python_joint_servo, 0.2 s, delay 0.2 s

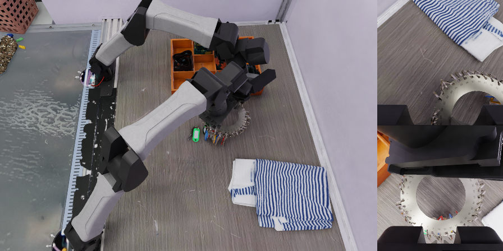R joints 38 135 136 -72 -2 -5, 384 -7 117, 23 22 -95, 69 -73 0, 10. L joints -20 134 125 -53 21 28, 486 84 92, 29 -49 -82, -81 -58 6, 27. Camera 291 -361 832, 3 45 -89, 100 -7 0
right.servo_j([0.659, 2.353, 2.375, -1.265, -0.036, -0.095])
right.gripper.move(0.010)
left.servo_j([-0.347, 2.332, 2.177, -0.922, 0.369, 0.490])
left.gripper.move(0.027)

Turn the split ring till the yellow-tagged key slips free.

right.servo_j([0.669, 2.358, 2.378, -1.299, -0.032, -0.095])
right.gripper.move(0.011)
left.servo_j([-0.345, 2.331, 2.174, -0.934, 0.368, 0.498])
left.gripper.move(0.000)
